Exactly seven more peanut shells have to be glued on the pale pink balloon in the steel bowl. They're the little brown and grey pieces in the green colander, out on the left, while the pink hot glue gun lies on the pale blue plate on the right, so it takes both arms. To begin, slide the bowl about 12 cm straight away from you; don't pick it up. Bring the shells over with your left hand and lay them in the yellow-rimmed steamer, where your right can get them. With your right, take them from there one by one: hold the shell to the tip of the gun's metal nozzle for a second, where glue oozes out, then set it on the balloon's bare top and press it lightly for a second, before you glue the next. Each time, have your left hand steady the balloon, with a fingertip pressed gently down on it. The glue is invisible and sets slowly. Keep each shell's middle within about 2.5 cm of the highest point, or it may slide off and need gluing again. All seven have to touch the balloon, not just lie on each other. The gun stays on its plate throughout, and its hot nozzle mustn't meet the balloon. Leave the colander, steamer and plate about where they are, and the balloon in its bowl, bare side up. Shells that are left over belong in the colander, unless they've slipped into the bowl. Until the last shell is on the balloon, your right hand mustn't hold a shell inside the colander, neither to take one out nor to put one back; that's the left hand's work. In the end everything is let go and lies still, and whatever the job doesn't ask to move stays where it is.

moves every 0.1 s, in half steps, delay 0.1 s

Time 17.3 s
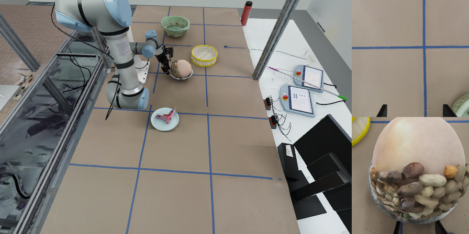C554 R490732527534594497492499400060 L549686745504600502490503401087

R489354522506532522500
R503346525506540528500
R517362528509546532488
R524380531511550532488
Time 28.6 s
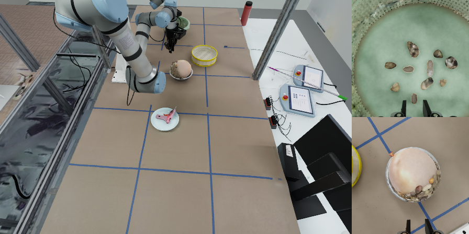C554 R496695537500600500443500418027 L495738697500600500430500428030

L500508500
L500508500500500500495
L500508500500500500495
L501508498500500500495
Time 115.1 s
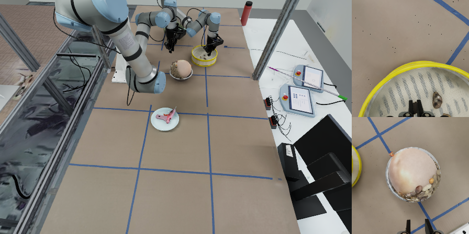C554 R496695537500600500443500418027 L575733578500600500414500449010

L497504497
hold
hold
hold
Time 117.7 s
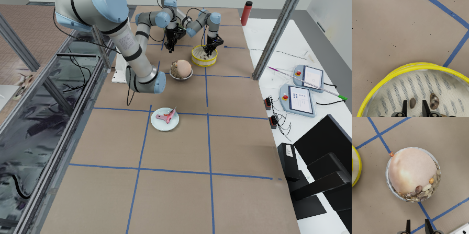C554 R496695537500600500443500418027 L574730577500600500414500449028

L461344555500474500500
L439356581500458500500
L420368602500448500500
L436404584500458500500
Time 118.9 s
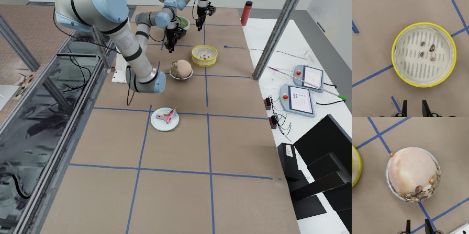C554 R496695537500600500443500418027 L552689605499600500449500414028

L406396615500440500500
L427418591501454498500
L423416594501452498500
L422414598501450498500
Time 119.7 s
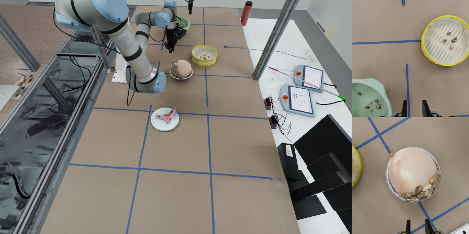C554 R496695537500600500443500418027 L532668629500600500490500401028

L421414595500450500500
L413406605500446500500
L405398613498440499500
L426420589498454499500
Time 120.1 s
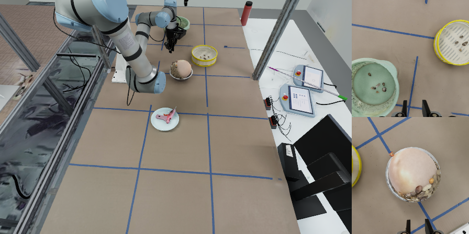C554 R496695537500600500443500418027 L521656642500600500513500401028

L448444561498468499500
L469468535500480500500
L484484517500490500500
L492492510
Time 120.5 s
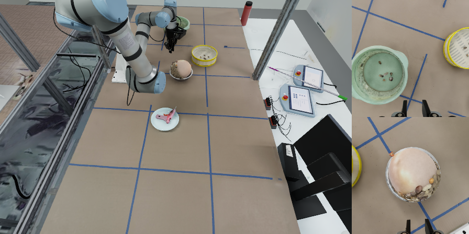C554 R496695537500600500443500418027 L515650649500600500526500403028

L498496506
hold
hold
L503502497
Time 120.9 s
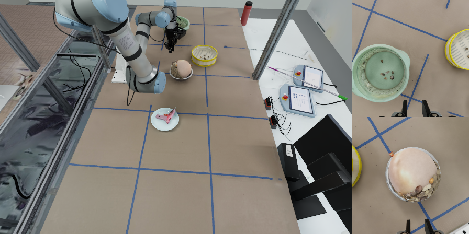C554 R496695537500600500443500418027 L514648650500600500528500404028

L503504497
L503504497
L501504496
L501502496
hold
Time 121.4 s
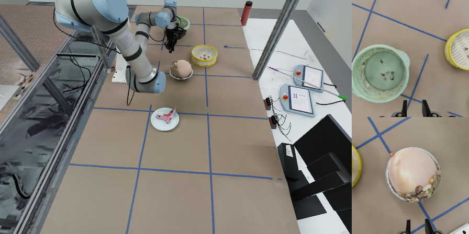C554 R496695537500600500443500418027 L515649650500600500527500404028

hold
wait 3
L501506503
L508528501
L516560502502500501500
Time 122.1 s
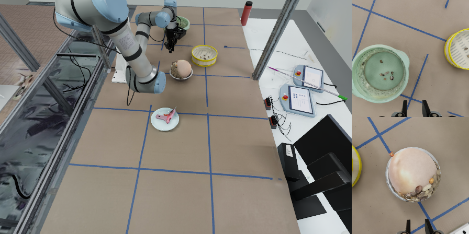C554 R496695537500600500443500418027 L515649650500600500527500404028

L523598503504500500500
L526634506506502500500
L522666511506502500500
L515688517506502500500
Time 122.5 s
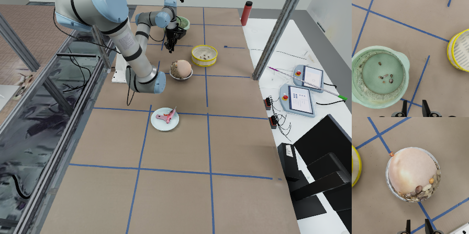C554 R496695537500600500443500418027 L518661650500600502527502404028

L501700524506502500500
L490698530
L478684532
L474658533
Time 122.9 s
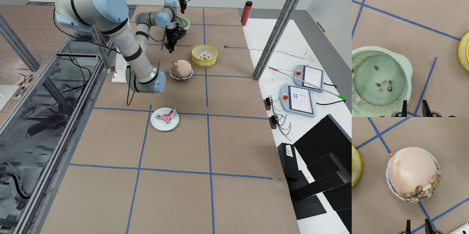C554 R496695537500600500443500418027 L518682652500600504526504403028

L475618529
L481578520
L488546514
L493524508
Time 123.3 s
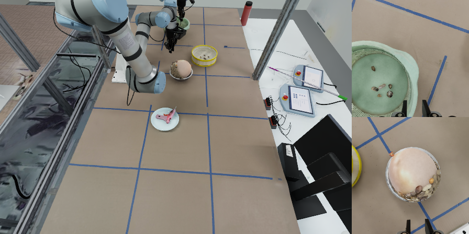C554 R496695537500600500443500418027 L516697655500600505526505403028

L496512505
L499506504
hold
hold
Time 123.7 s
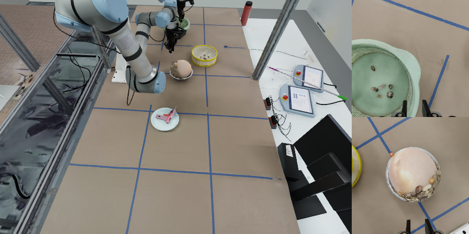C554 R496695537500600500443500418027 L515700656500600505526505403028

hold
L497506501
L490528509
L477558519
L462592535
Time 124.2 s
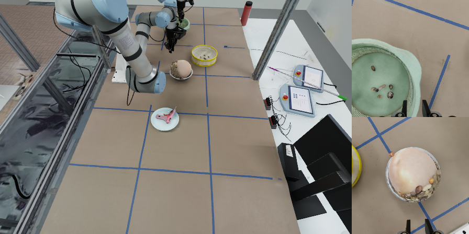C554 R496695537500600500443500418027 L515701657500600505526505403028

L443622550
L426640567498500499500
L409648582496500499500
L396644594494498498500
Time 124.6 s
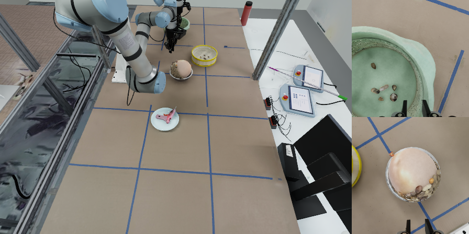C554 R496695537500600500443500418027 L509714662500600504526504403028

L390630602494498500500
L393608601494498500500
L405582591494498500500
L426556572494498500500
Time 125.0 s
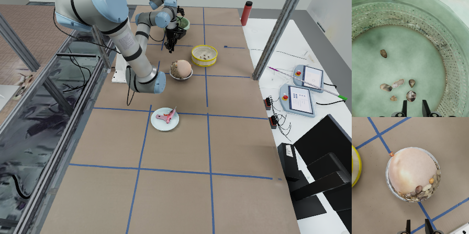C554 R496695537500600500443500418027 L496731673500600502526502404028

L452534550
L471518529
L485508516
L493504506
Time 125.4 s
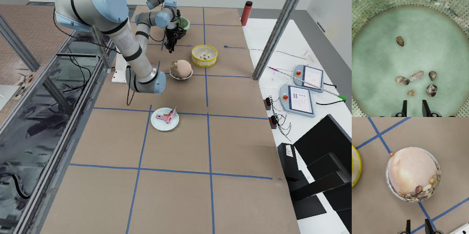C554 R496695537500600500443500418027 L489736681500600500527500404028

hold
hold
hold
hold
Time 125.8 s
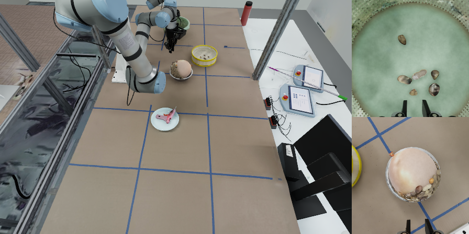C554 R496695537500600500443500418027 L489736681500600500527500404028

L502504501500508500500
L504508501500518500500
L507512503500528500500
L508514501500534500500
L509512499500534500500
L511512500500534500500
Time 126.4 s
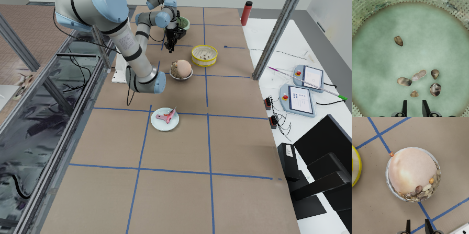C554 R496695537500600500443500418027 L489738682500600500516500401028

L511512500500532500500
L509510499500526500500
L506510500500518500500
L505510498500510500500
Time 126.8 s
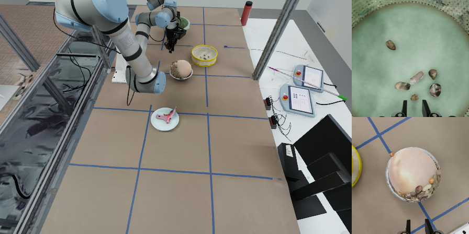C554 R496695537500600500443500418027 L490739682500600500504500400028

L503510497
L503510497
L501510496
L501510496
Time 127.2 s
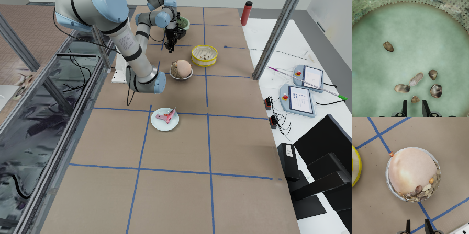C554 R496695537500600500443500418027 L490740682500600500502500400028

L501508496
L501508496
L501508496
L501508496
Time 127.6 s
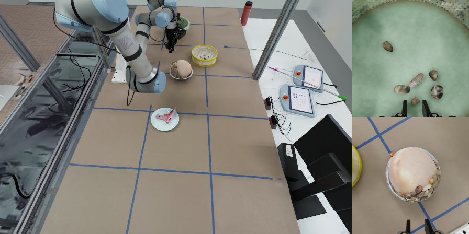C554 R496695537500600500443500418027 L490741682500600500502500400028

L501508496
L501506496
L501506496
L501506496
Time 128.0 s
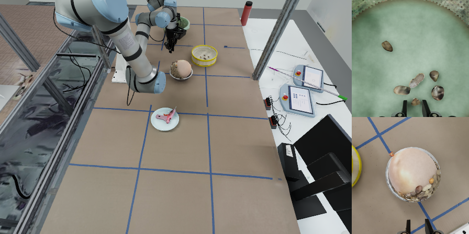C554 R496695537500600500443500418027 L490742682500600500502500400028

L501506496
L501506496
L501506496
L501504496
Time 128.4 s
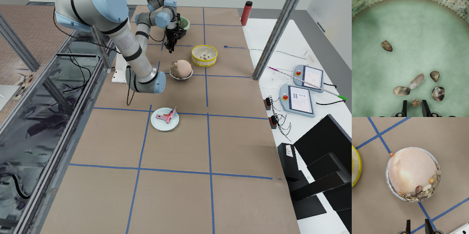C554 R496695537500600500443500418027 L490743682500600500502500400028

L501504496
L501502496
L501502496
hold
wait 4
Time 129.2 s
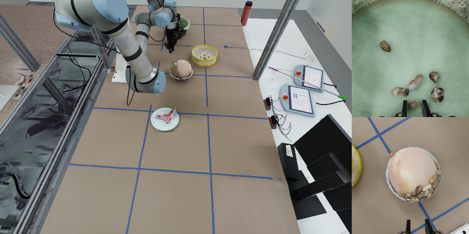C554 R496695537500600500443500418027 L490744682500600500501500400028

hold
L500498500500500500472
L500498500500500500472
L500498500500500500472
hold
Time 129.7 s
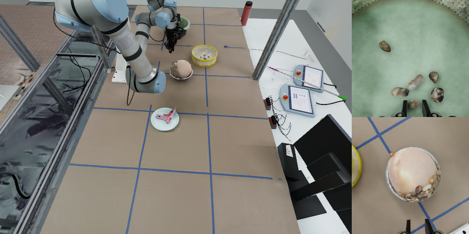C554 R496695537500600500443500418027 L490743682500600500501500400014

L499494502500500500485
L499494504500500500485
L499496504500500500485
L500496504
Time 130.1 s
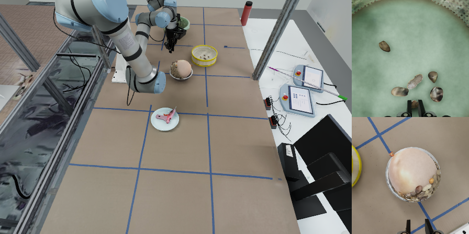C554 R496695537500600500443500418027 L490743682500600500501500400014

L500498504
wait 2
L500464500
L501430498
L517396474500502500490
L535374451500506500490
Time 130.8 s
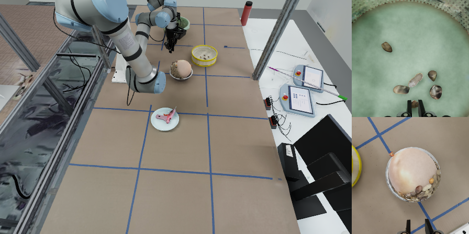C554 R496695537500600500443500418027 L490739682500600500501500400014

L555370421500510500490
L571372399500512500490
L560404414500510500490
L566408406500512500490
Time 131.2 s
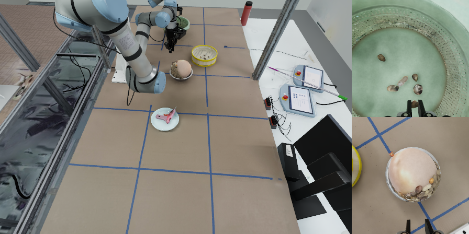C554 R496695537500600500443500418027 L497723672500600500497500400014

L571408399500512500490
L578400385500514500490
L587394375500516500490
L567416402500512500490
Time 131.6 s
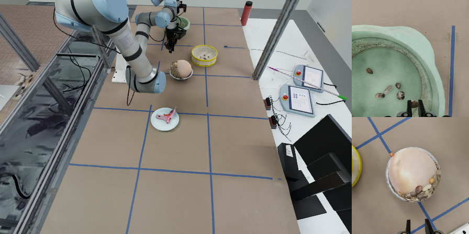C554 R496695537500600500443500418027 L506712660500600500492500400014

L569412398500512500490
L572410395500512500490
L578402385500514500490
L587394375500514500490
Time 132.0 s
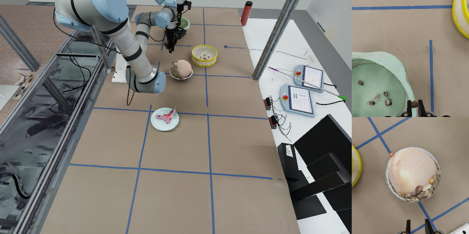C554 R496695537500600500443500418027 L513703650500600500488500401014

L567416402500512500490
L568412400500512500490
L570410395500512500490
L578402385500514500490
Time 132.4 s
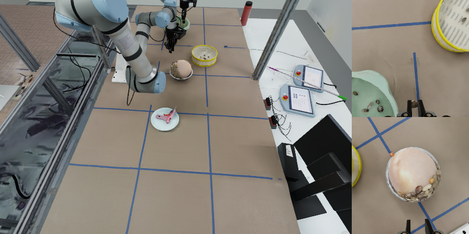C554 R496695537500600500443500418027 L523691635500600500482500402014

L586394377500514500490
L567418404500512500490
L546442432500508500490
L526466461
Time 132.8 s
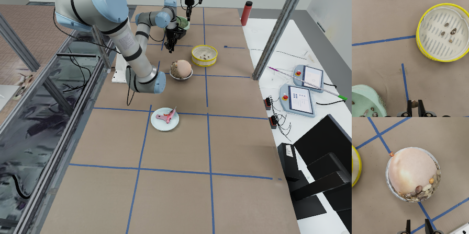C554 R496695537500600500443500418027 L531681623500600500477500403014

L512482481
L506492491
L504496495
hold
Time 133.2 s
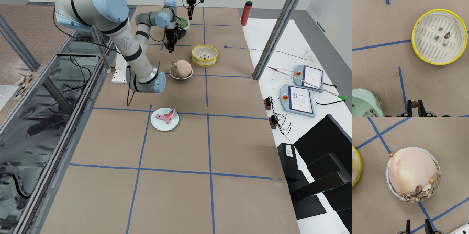C554 R496695537500600500443500418027 L534678620500600500475500403014

hold
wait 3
L503510497
L520532482
L542566461
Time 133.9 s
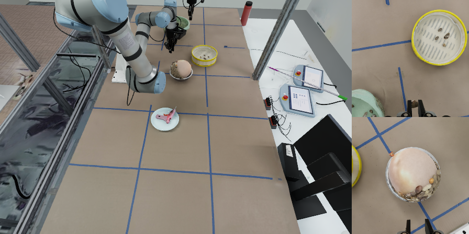C554 R496695537500600500443500418027 L534678619500600500475500403014

L565608434
L584646409
L593680391
L592704377
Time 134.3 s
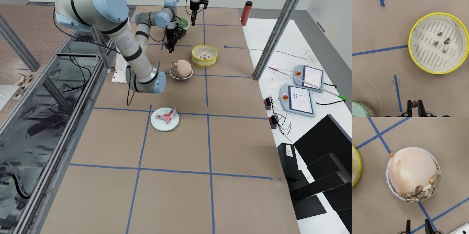C554 R496695537500600500443500418027 L541689613500600500476500403014

L569664403
L558670403
L547668405
L539670408
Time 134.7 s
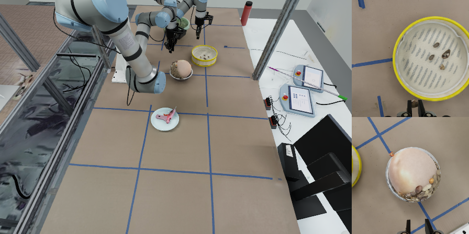C554 R496695537500600500443500418027 L551710601500600500476500403014

L530656415
L519624432
L510584454
L503550471
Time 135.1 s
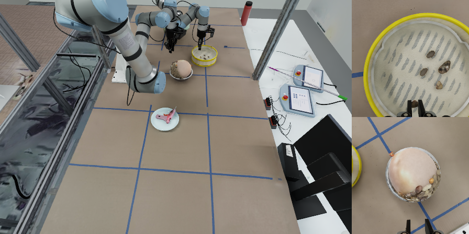C554 R496695537500600500443500418027 L556729591500600500476500403014

L500526485
L497512490
L498506495
hold
